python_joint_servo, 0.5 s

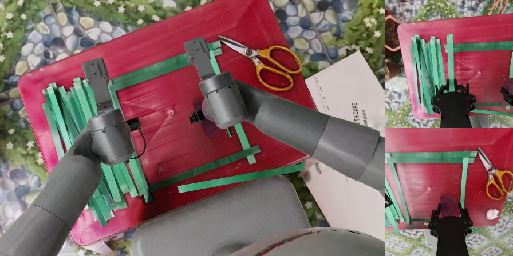R joints 19 14 -48 -80 95 44 -70, 366 -66 67, 14 0 -99, 1 -100 0, 55. L joints -37 29 76 -80 -104 29 56, 407 132 67, 26 0 -96, -2 -100 -1, 15. Camera 164 55 1179, 16 -6 -98, -36 -93 0
right.servo_j([0.331, 0.250, -0.845, -1.388, 1.656, 0.774, -1.230])
right.gripper.move(0.055)
left.servo_j([-0.644, 0.504, 1.323, -1.403, -1.818, 0.514, 0.981])
left.gripper.move(0.015)

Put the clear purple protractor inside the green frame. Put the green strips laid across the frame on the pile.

right.servo_j([0.448, 0.087, -0.886, -1.176, 1.639, 0.728, -1.221])
right.gripper.move(0.051)
left.servo_j([-0.644, 0.643, 1.313, -1.439, -1.804, 0.546, 0.877])
left.gripper.move(0.000)
